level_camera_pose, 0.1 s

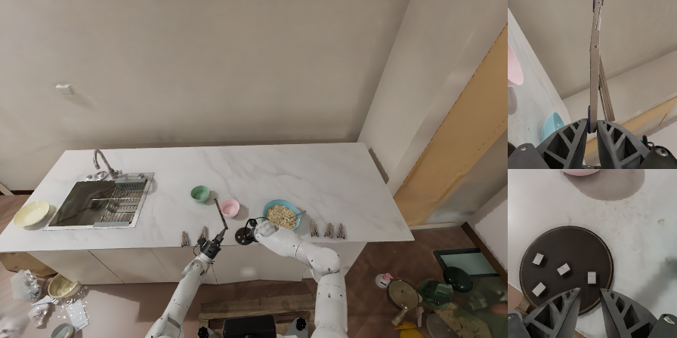R -28 1210 668, -29 85 44, 84 1 54, 16. L -160 1117 646, 55 -24 80, 18 -90 -39, 7. Camera 1250, -1 72 69, 100 2 0
R493803417471585544584501554016 L460779412555476580518410461007

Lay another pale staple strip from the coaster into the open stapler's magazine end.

R493803417472585544584501554015 L460779412555476580518410461000
